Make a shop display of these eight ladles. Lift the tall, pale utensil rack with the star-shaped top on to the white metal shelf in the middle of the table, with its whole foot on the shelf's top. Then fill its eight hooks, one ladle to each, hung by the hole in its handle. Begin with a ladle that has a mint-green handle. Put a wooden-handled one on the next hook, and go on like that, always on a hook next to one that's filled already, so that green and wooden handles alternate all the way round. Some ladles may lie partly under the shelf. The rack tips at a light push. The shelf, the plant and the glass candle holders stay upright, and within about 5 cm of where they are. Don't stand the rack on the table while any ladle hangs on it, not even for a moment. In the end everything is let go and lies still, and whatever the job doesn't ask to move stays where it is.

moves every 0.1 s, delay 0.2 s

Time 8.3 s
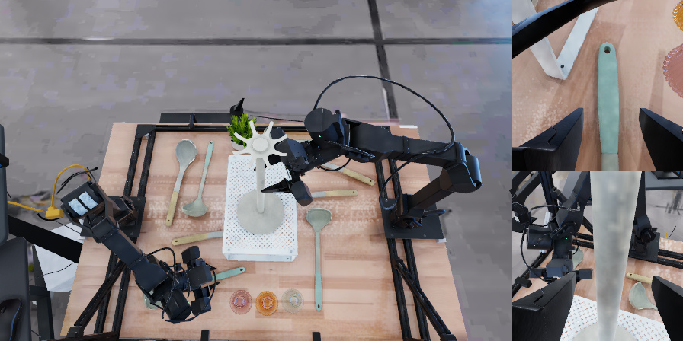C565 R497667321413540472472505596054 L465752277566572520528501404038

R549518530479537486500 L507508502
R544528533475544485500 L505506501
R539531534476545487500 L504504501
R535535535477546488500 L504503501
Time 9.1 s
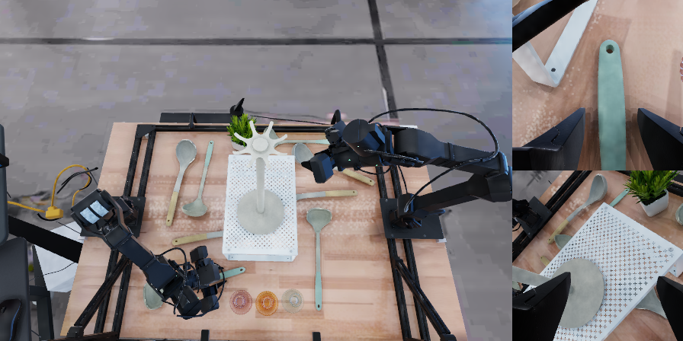C565 R533685344433568529570546555061 L470759278567572520528502404030

R535542524484550493500 L501499499499500499488
R535543521487551493500 L500500500500500500488
R535543519488551492500 L500500500500500500488
R535542516489552492495 L501499499
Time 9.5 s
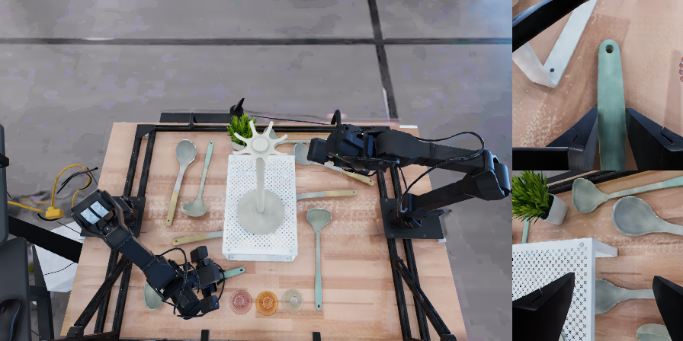C565 R546703354470584546590541485055 L470759278567572520528501404019

R535542513490552492500
R535540510492552491500
R534540508493552491500
R533538505495552490500
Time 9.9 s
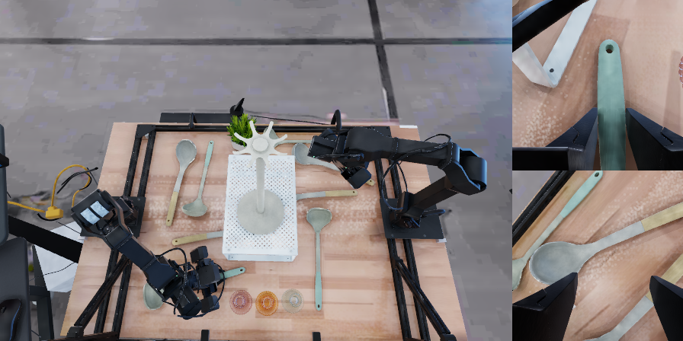C565 R561720360514591539559524423051 L470759278567572520528501404019

R533537504495552489500
R527531502496544490500
R521526501497537492500
R514518500498526494500
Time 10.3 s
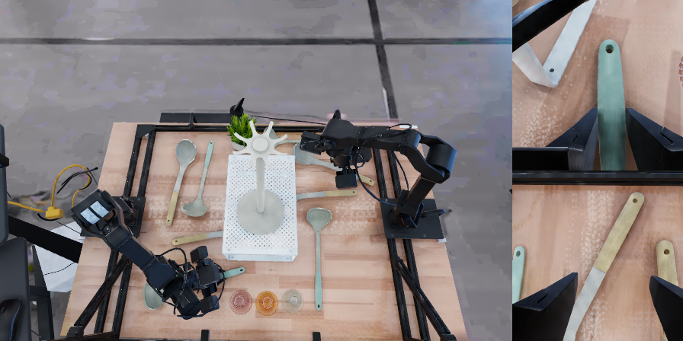C565 R574735362546588510495514401051 L470759278567572520528501404019

R511513500499519496500
R506507500499510498500
R504504500499506499500
hold
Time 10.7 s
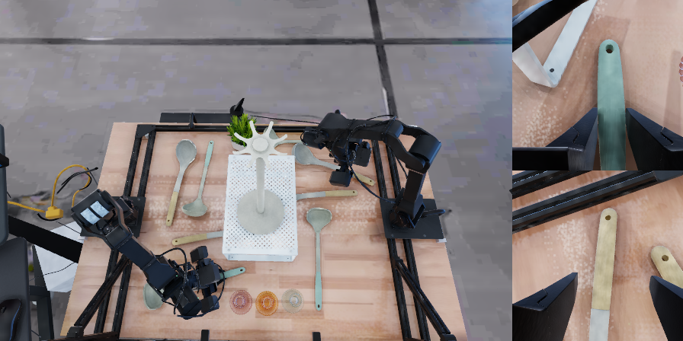C565 R580742362553584490463512408051 L470759278567572520528501404019

hold
hold
hold
hold
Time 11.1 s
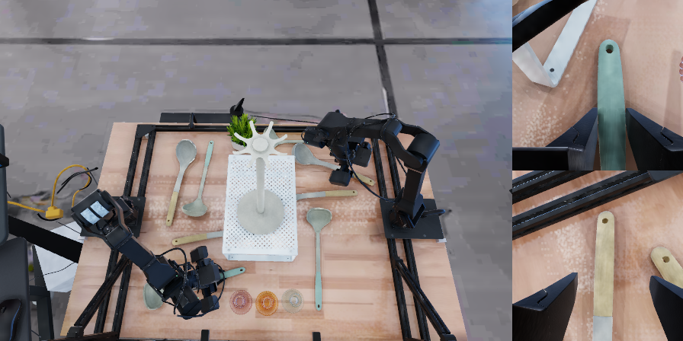C565 R580742362553584487460512409051 L470759278567572520528501404019

hold
R501507501501500500494 L502490499
R502515503501499500494 L502481499500501499490
R507523503500499499489 L507465499502502496490
R511527502500500499492 L510455500504503493490
R510523501500500499493 L516444502508504488490
R509518500 L519439503511504485490
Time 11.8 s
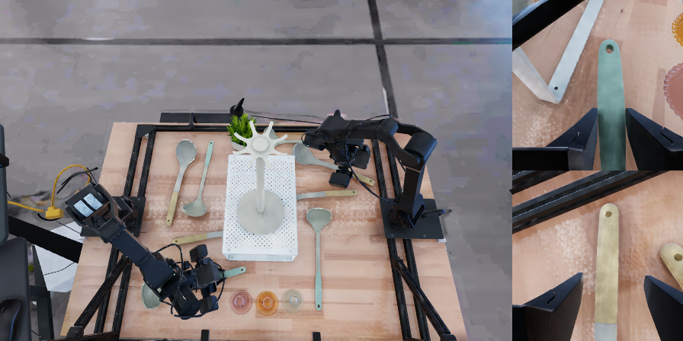C565 R582749362554584488460513409041 L471750278569569520526502403019

R507512500 L519434505513503483490
R506509499 L518433507513503483490
R504507499 L516433509513501483490
R504506499 L514434509512500484490
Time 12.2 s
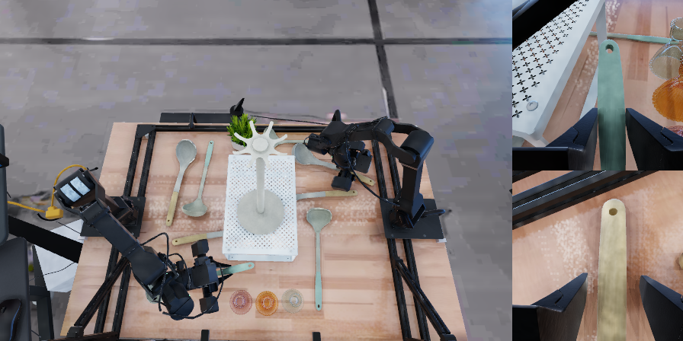C565 R585756362554583488460513409036 L479726279583550524521512403019

R503504500 L511434510513499485490
R503503500 L509433509513498486490
R502502500500500500470 L507432509512497486490
R501501500500500500470 L505432510512496487490
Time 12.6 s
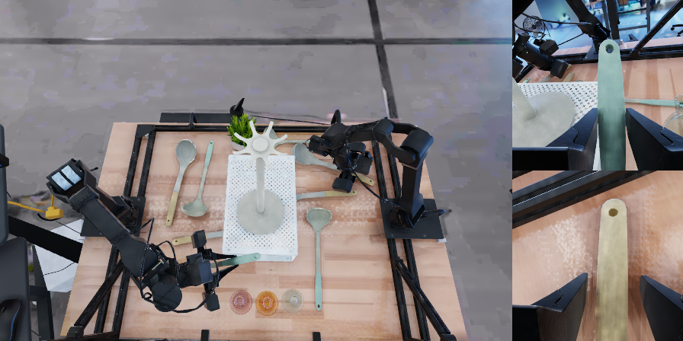C565 R586758362554583488460513409036 L485699282592526530524524406019

R501500500500500500482 L505432510512495488490
R500500500500500500487 L504433511512494489490
R500500500500499500487 L504433512511494489490
R500500500500499500487 L505433513510493489490
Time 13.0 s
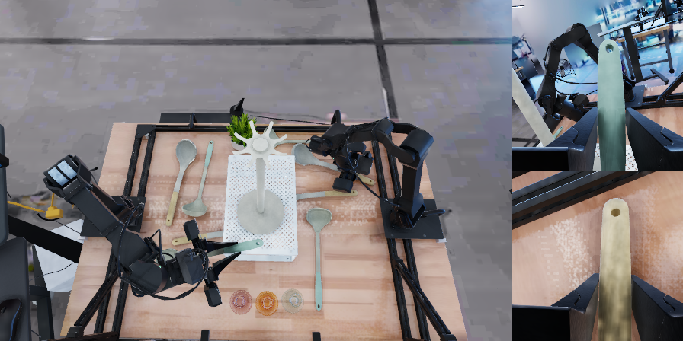C565 R587758362554583488460513409021 L487672285593504537534535413019

L502433513510491489490
L499434512511489489490
L491442511510486493490
L485450510508484496490
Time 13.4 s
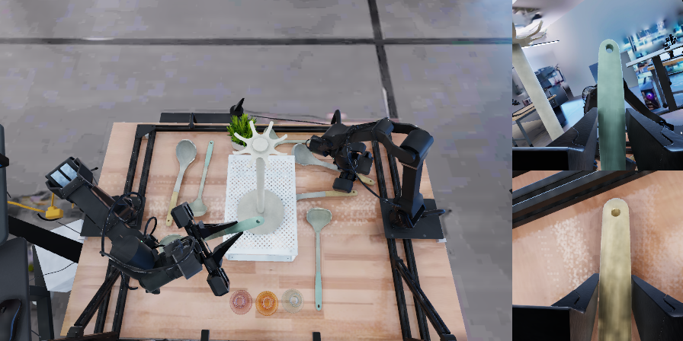C565 R587758362554583489460513409021 L489645290587483546549540423019

L485467511503485500490
L488481511500487503490
L496494513497490502490
L502500515496492500490
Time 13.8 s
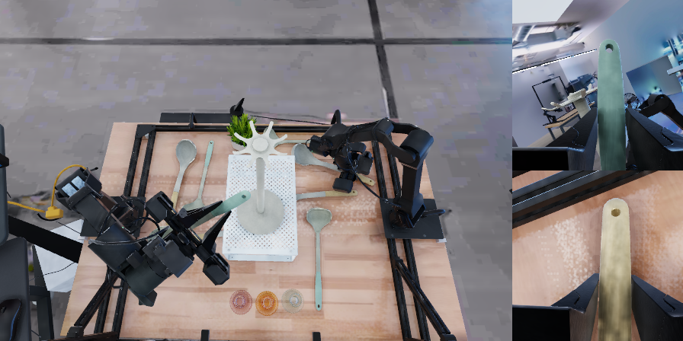C565 R587758362554583489461513409021 L484628294576475561565544438019

L503502512496495498490
L503502507498498498490
L501500502
hold
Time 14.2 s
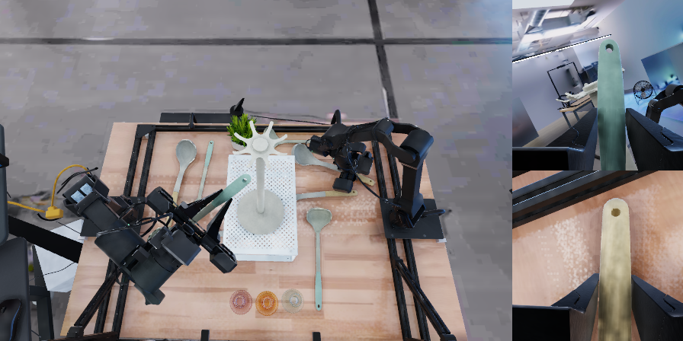C565 R587758362554583489461513409021 L485627299569478569570542442019

hold
hold
hold
L497506506498499501490
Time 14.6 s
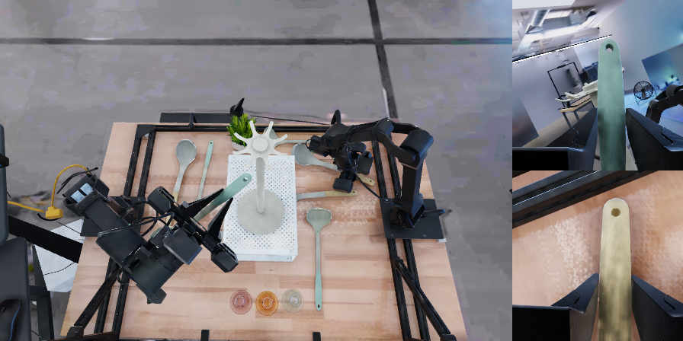C565 R587758362554583489461513409021 L485628299569478569570542443019

L493511512496498502490
L498513515496497501490
L504511514498497499490
L504506507
L502503502
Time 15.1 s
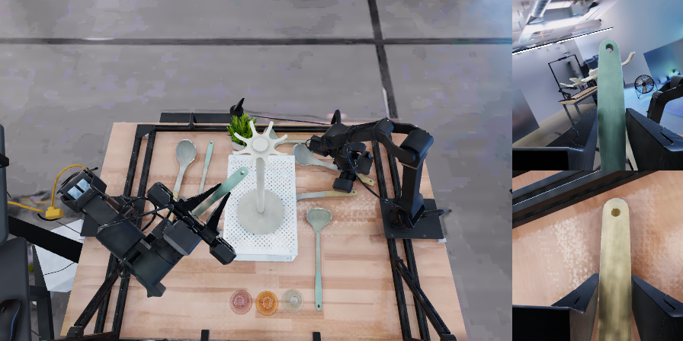C565 R587758362554583489461513409021 L483631303568481571571540443019

hold
hold
hold
hold
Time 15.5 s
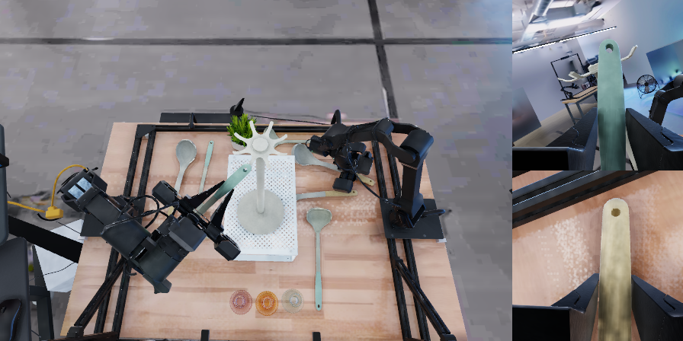C565 R587758362554583489461513409021 L485632305567481572573539444019

L501501500
L502502500500500498490
L503503502
L503504504499500498490
L505506505497501494490
L507507507496502489490
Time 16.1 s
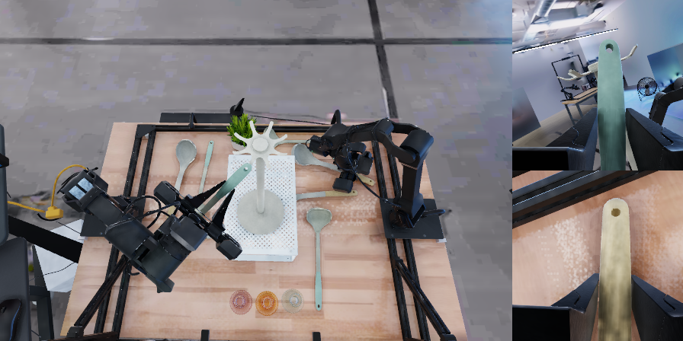C565 R587758362554583489461513409021 L485633305566480572573538443019

L508506506494503487490
L507506503491503487490
L504503501494502492490
L501501500498500497490
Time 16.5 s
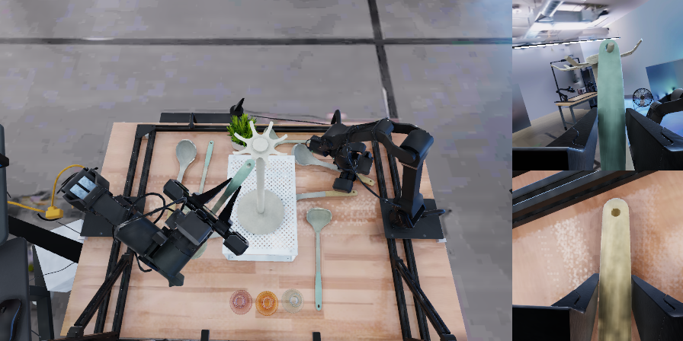C565 R587758362554583489461513409021 L488635308565475572576523439019

hold
hold
hold
hold
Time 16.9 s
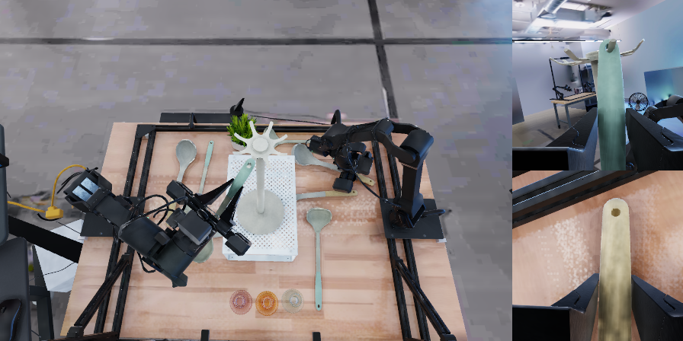C565 R587758362554583489461513409021 L489636308564475572577518438019

hold
R500490501 L501500500500500500514
R500480503501499500490 L500500501500500500514
R500465511506495502490 L494497493501502502511
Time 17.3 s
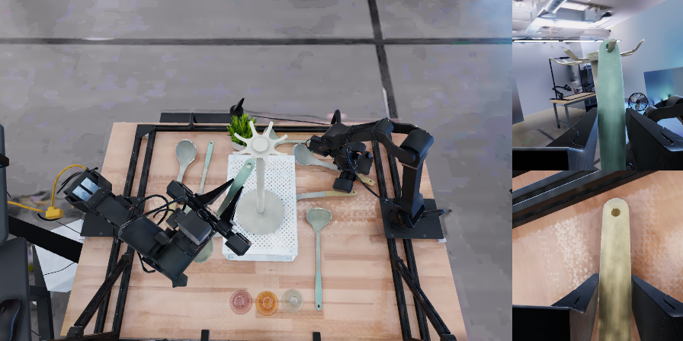C565 R587758362554583489461513409021 L489636308564475572577517438019

R501455516510491503490 L487495486502505503500
R502443524516484504490 L476488493507507505500
R502437528520478504490 L468482505512508507500
R498435528523472502490 L468487521517509508500
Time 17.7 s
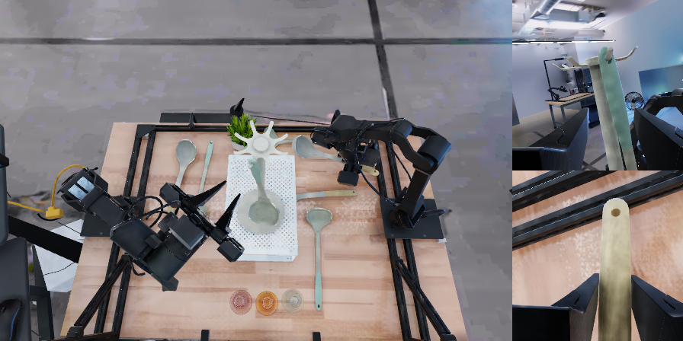C565 R587743367552585502469521407021 L485634305568475569573521435031

R495436526524469500490 L471496530519509509500
R486439521524467498490 L477510532519510511500
R479442516523465496490 L481519528519511512500
R468444508524463493490 L484530523517513515500
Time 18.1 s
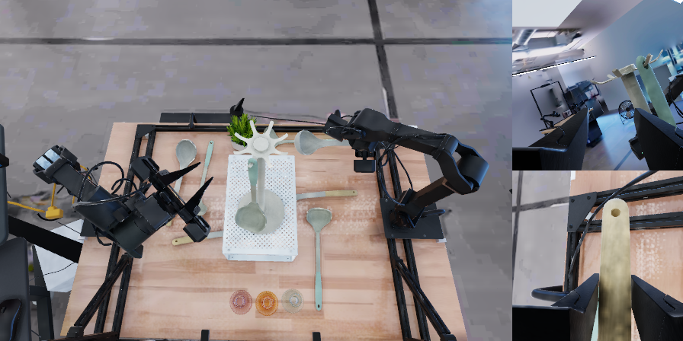C565 R587720376543581540499545411021 L474630312577470556563541434031

R463444503524464491490 L486536518516514518500
R458444493524466488490 L487547514515516524507
R456444486524467487490 L488556511515517528507
R457445477524471486490 L488565507513517532507
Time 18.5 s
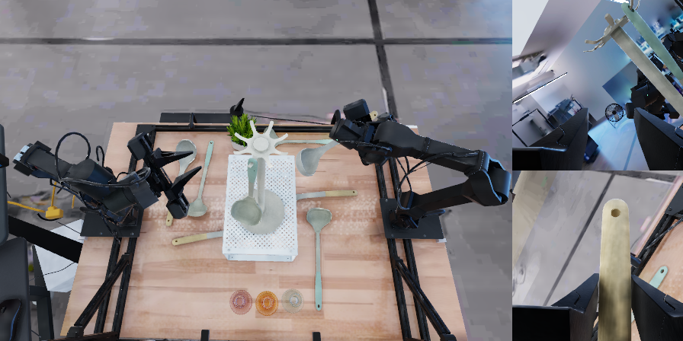C565 R573695380513555583549569447021 L467642323593479531536571439032

R460446473523474486490 L488570505512517534500
R464448467522478486490 L486572504510517535505
R465448463521480486490 L484572504508517536500
R468451457519482486490 L481570504505518535505
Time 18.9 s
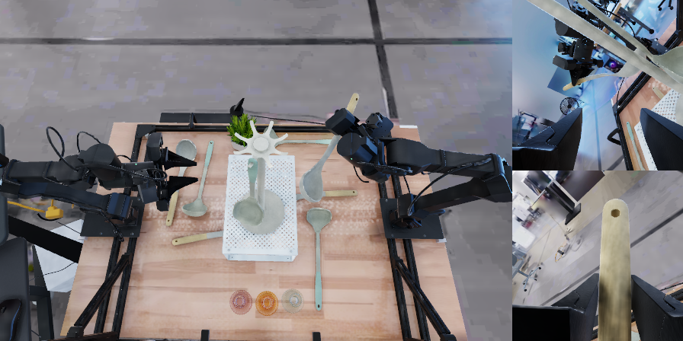C565 R555674372483525595575566496021 L462668327598520508487586450041

R470452455518484486490 L478570507504518533500
R472455451517485486490 L474569509502520531505
R473457449517486485490 L472567510500520530500
R476461448516488485490 L468564512497521528500
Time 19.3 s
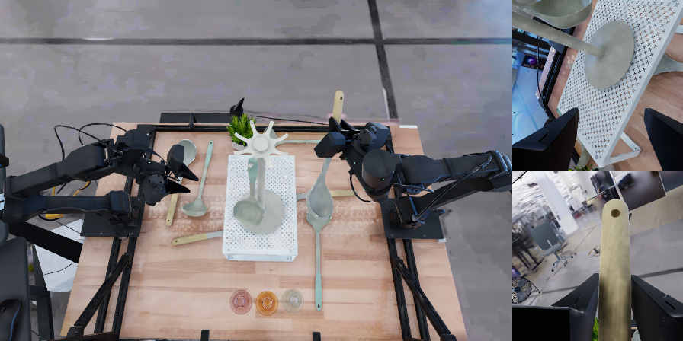C565 R542654354462505592583546532021 L453696330577562488438571466046

R477463447515489485490 L466562513495521526500
R479467447515490485490 L461559515492522524500
R480468447515491485490 L458557515491522523500
R480473448516492485490 L461546513490519518500
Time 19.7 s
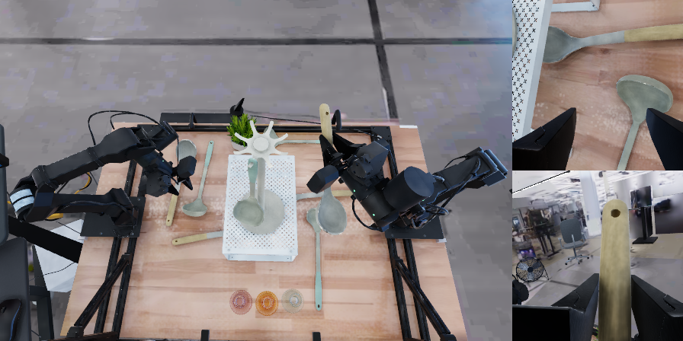C565 R531638333447495584583519553021 L440721335542584467409540486049

R480475448516493485490 L466537511491516514500
R479482449517496485490 L475525509493512510500
R478486450517498485490 L481518506494509507500
R479495461515500487490 L489510504497505504500
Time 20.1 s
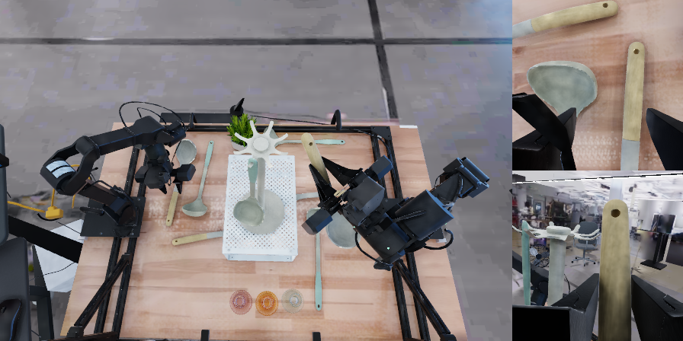C565 R523627312436490576577488563021 L426739341512586450402518508049

R479499470512502490490 L493505502498502502500
R482503487507504495490 L497502500
R485505499503505499490
R490503504500503501490
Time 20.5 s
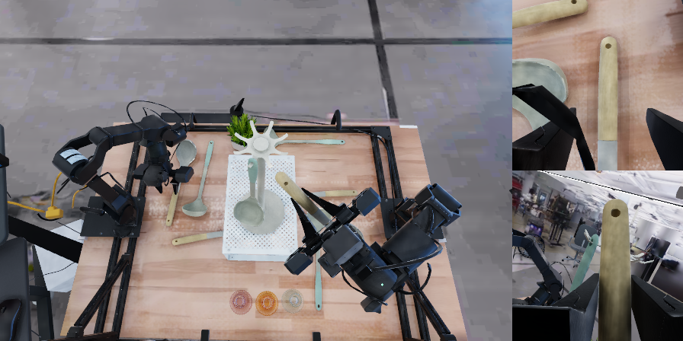C565 R514626298434487574573466559021 L422743342504584446402513513049

R494502505500502501490
R499500503
hold
hold
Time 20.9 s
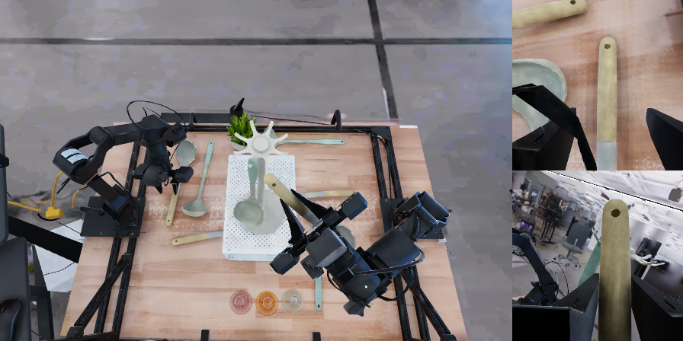C565 R510627298438486577576463554021 L422743342504584445402513514049

hold
hold
R503505505498500500490
R507511509497500500490
R504511511498501501490
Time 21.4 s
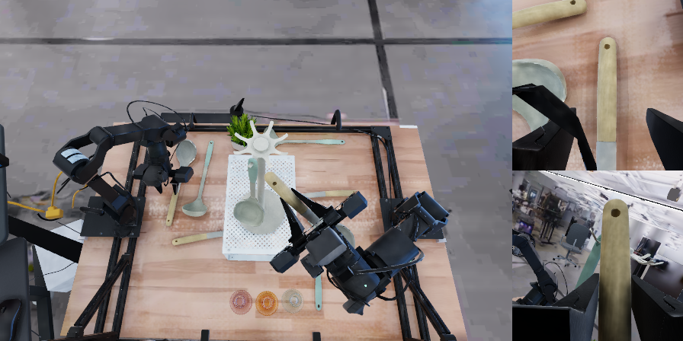C565 R510627299438485577576463554021 L422743342504584445402513514049

R498509512500502501490
R498504508
R500501503
hold
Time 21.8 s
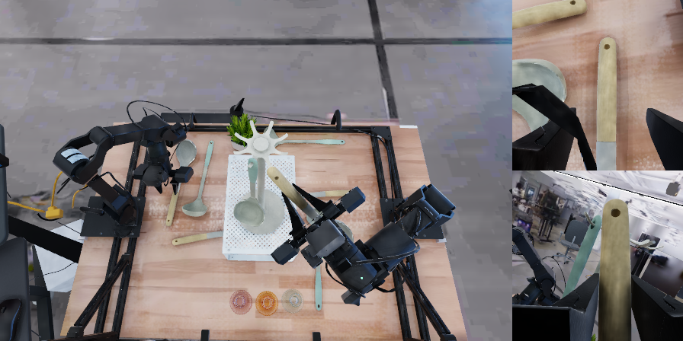C565 R511632303440487579577465553021 L422743342504584445402513514049

hold
hold
R500499502500500501490
R501499502
R500501503499501502490
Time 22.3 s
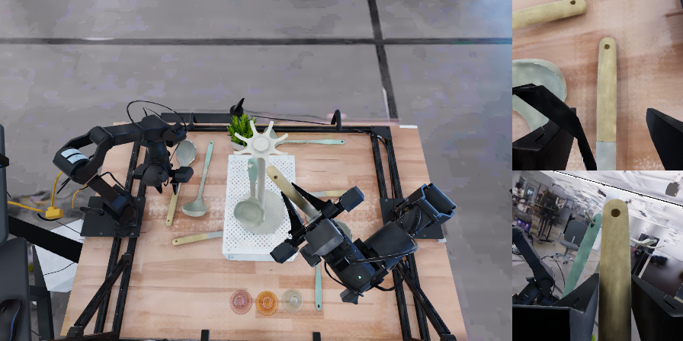C565 R511632303440486578577465553021 L422743342504584445402513513049

R498503504
R497504507499502501490
R496505507499502501490
R494505505493500509490
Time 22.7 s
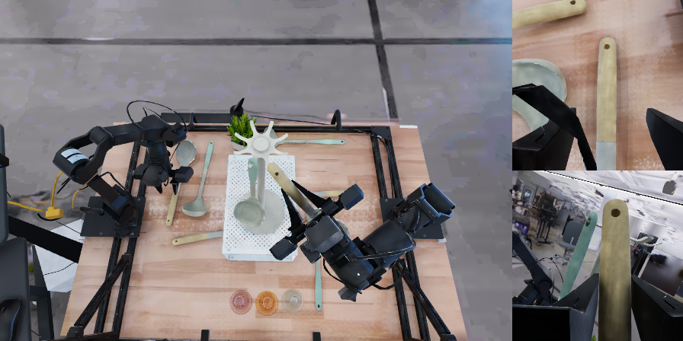C565 R511632305441486579578467553021 L422743342504584445402513513049

R490507502488499517490
R490506502490498519490
R491504504495498515490
R495502502498498508490
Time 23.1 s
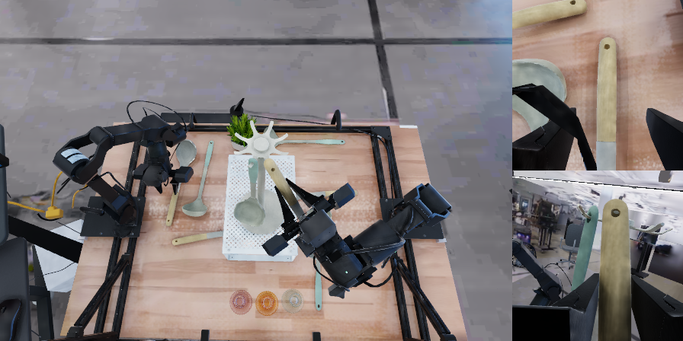C565 R508635306443485581582484555021 L422743342504584445402513513049

R499500501499499503490
hold
hold
hold
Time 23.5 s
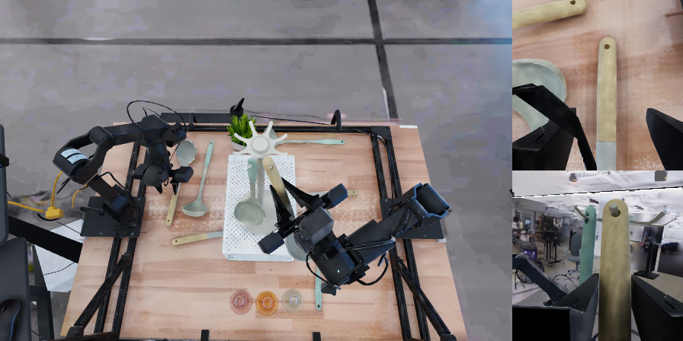C565 R506635307443482580582495557021 L422743342504584445402513513049

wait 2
R500500500500500500514
R500500500500500500512
R500500500500500500510
hold
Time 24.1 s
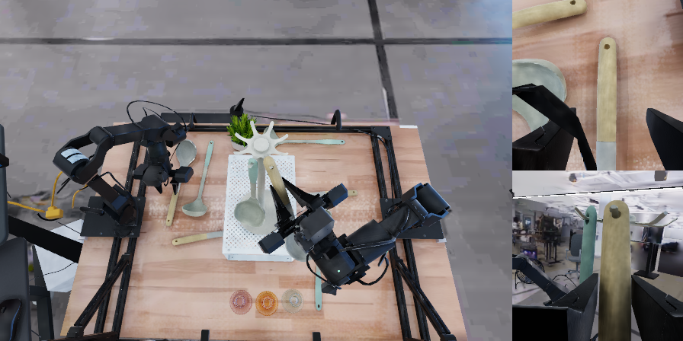C565 R506635307443481580582495557026 L422743342504584445402513513049

hold
hold
R504500491501498499500
R508500482501495497500
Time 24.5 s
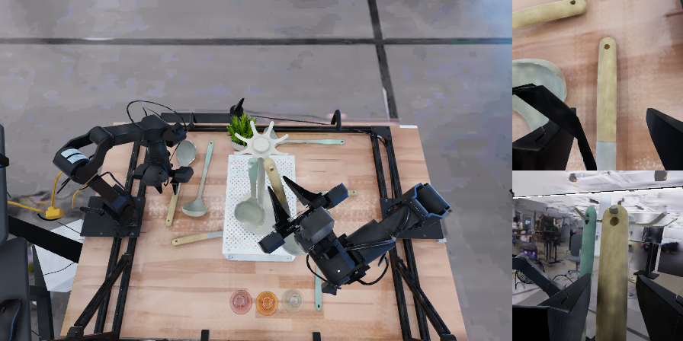C565 R506635307443481580582495557031 L422743342504584445402513513049

R509506466507490492500
R508512456513487488500
R499528451521483482500
R493539454526480479500
